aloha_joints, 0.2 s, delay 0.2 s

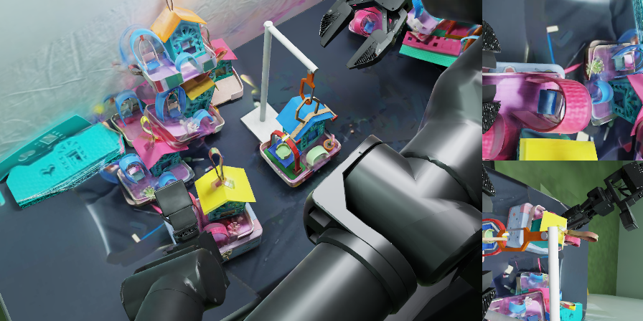R joints 47 -115 -8 -126 -61 -18 21, 304 -98 305, 6 86 -50, 99 -9 -4, 58. L joints -1 91 -49 -129 83 16 26, 282 314 114, 43 -15 -89, -31 -95 1, 17. Camera -22 469 1084, 33 -33 -89, -70 -71 0
[-0.026, 1.587, -0.862, -2.243, 1.441, 0.274, 0.461, 0.20, 0.812, -2.015, -0.131, -2.199, -1.066, -0.323, 0.371, 0.70]

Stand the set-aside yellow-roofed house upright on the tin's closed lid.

[-0.023, 1.840, -0.926, -2.405, 1.505, 0.117, 0.452, 0.22, 0.812, -2.015, -0.131, -2.199, -1.066, -0.323, 0.371, 0.71]
